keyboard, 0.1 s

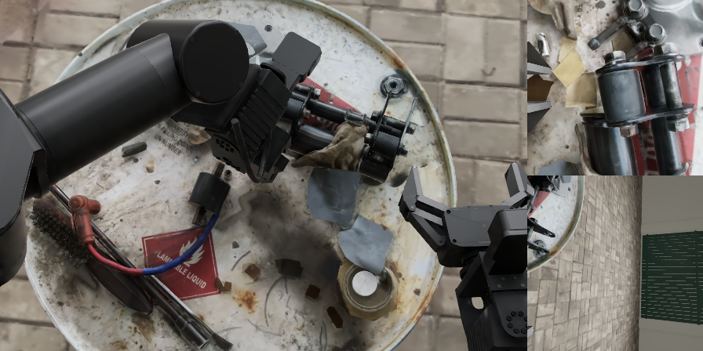R 225 774 233, -5 27 96, 100 2 5, 107. L -13 904 265, 1 100 0, 86 -1 -52, 26. Camera 933, 0 96 27, 100 0 0

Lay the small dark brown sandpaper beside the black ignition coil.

L> f3 x13
